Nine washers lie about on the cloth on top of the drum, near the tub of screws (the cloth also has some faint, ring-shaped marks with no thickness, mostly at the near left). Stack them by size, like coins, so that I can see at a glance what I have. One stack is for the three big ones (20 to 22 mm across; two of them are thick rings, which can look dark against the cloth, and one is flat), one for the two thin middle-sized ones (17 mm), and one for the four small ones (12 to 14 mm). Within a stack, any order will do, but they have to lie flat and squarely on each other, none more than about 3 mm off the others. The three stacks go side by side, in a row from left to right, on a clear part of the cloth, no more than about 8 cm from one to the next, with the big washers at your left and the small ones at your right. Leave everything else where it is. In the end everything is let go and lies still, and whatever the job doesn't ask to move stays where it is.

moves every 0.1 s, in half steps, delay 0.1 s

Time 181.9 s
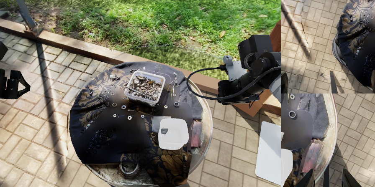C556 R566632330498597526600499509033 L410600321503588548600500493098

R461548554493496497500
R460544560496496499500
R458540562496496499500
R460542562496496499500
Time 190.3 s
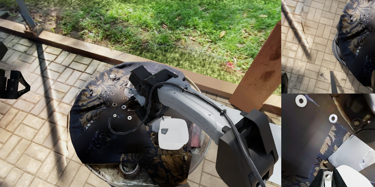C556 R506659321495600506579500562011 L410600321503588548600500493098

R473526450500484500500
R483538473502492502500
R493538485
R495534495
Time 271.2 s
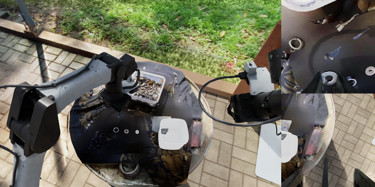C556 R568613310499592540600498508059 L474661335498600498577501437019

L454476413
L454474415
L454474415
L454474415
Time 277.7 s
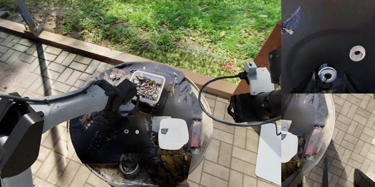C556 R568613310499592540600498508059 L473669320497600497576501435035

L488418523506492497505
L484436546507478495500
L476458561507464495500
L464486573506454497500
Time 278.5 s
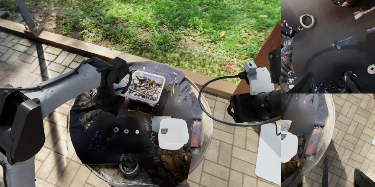C556 R568613310499592540600498508059 L469663338499600499593501463039

L464520569498452500500
L470516548496462503500
L490522526496476503500
L507524515498488500500
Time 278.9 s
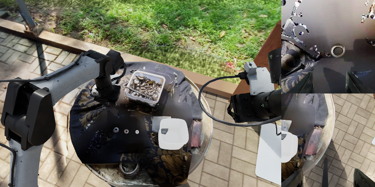C556 R568613310499592540600498508059 L465666347499600499598501483039

L512526510498492500500
L507518507
L511516504500498500500
L513512502
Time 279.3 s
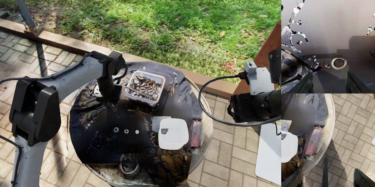C556 R568613310499592540600498508059 L466670349499600498599501486039

L514514501500502500500
L510514500
L509516503
L507516505
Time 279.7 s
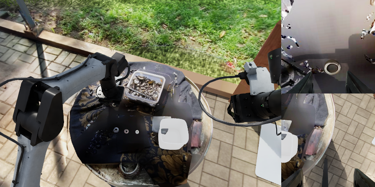C556 R568613310499592540600498508059 L468672349499600498599501485039

L507516507500502500500
L507512503
L504508501
L502504502
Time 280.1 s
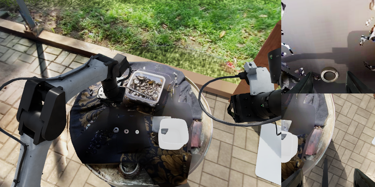C556 R568613310499592540600498508059 L469673349499600498599501485039

hold
hold
hold
hold
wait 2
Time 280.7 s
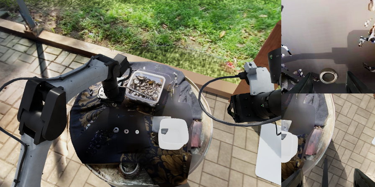C556 R568613310499592540600498508059 L470674349499600498599501485039

hold
hold
L498502498500500500473
L498504498498500500473
L497504496498500500487
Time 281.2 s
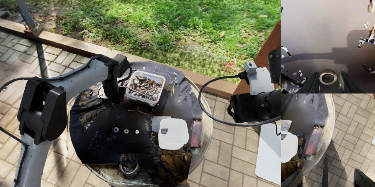C556 R568613310499592540600498508059 L470674350499600499599501485019

L497504496498500502494
L497504496498500502494
L497504496498500502494
L495472493498500500504
L494440489
L491416471500508500500
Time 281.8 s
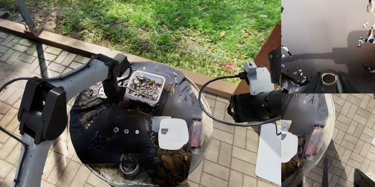C556 R568613310499592540600498508059 L469672349498600496599502485019

L490398457506516497500
L486406435507526495500
L483422418507534495500
L480450412504536497500
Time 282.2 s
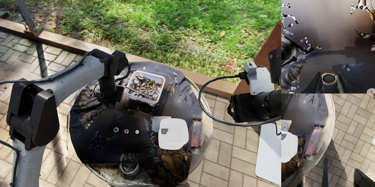C556 R568613310499592540600498508059 L467661340498600497597501475019

L480470412502538498500
L478474409502538500500
L478470410504538497500
L478468412506538497500
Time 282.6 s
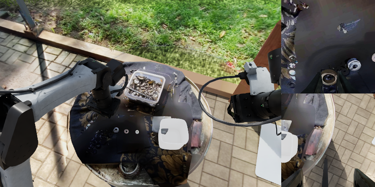C556 R568613310499592540600498508059 L465660326497600496591501458019

L476470413506540497500
L477476419504536497500
L495496448504530497500
L512514477504524497500
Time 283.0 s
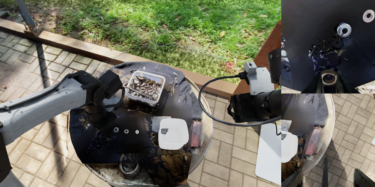C556 R568613310499592540600498508059 L464657315498600498581501442019

L510516488500516500500
L507522495498510502500
L506530501496506503500
L509530505496506503500
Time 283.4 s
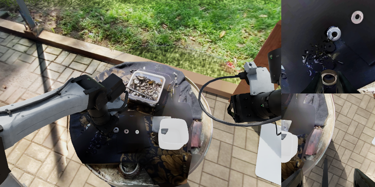C556 R568613310499592540600498508059 L467660316499600500578501437019

L509522505
L511514506
L512506508
L512504508
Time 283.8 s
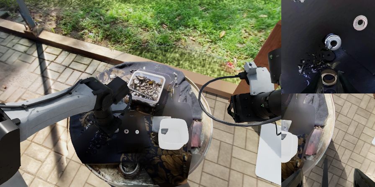C556 R568613310499592540600498508059 L468664316497600498577501436019

L512506508
L512508508
L509504505
L505500503
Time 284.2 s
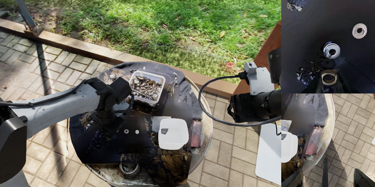C556 R568613310499592540600498508059 L470666317497600498576501436019

L503496504
L502494502
L502494502
L502496502
L502496502
L502496502
L502496502
L502496502
L502496502
L500496500
L500496500
hold
hold
L500496500
L500496500
L500496500
hold
L500496500
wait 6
L505502503
L509508506
L514514508
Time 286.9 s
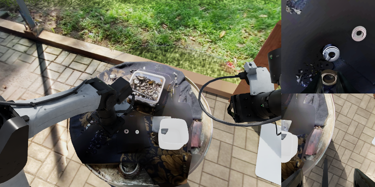C556 R568613310499592540600498508059 L470666318498600499576501435019

L514518508
L511524506
L509528505
L509528505
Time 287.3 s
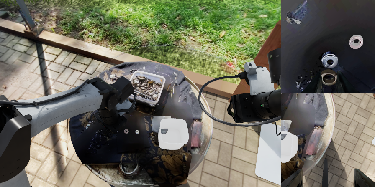C556 R568613310499592540600498508059 L472667320499600500576501435019

L509526505
L507522503
L504518501
L502514500
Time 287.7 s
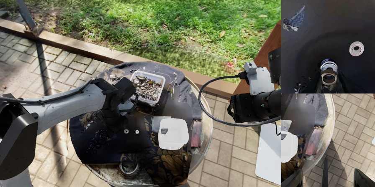C556 R568613310499592540600498508059 L473669320499600500576501435019

L502514500
L500516498
L500516498
L500516498
L500516498
L500516498
L500516498
L500512498
L502506498
